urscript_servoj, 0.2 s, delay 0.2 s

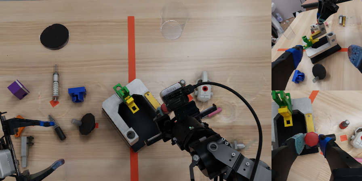R joints 24 46 -65 103 48 -27 -29, 307 -78 118, 63 31 -71, 43 -90 -1, 22. L joints -20 -70 66 79 -9 -22 -63, 223 148 197, 27 -95 -16, -93 -21 -30, 69. Camera 129 -4 816, 30 -1 -95, -4 -100 0
servoj([0.4251, 0.7945, -1.1302, 1.8023, 0.8375, -0.4789, -0.5068]) # right
rq_move(195) # right
servoj([-0.3408, -1.2254, 1.1498, 1.3759, -0.1633, -0.3761, -1.1072]) # left
rq_move(70) # left

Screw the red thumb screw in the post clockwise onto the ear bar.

servoj([0.2506, 0.5816, -0.9634, 1.8143, 0.5925, -0.7761, -0.6651]) # right
rq_move(255) # right
rq_move(66) # left
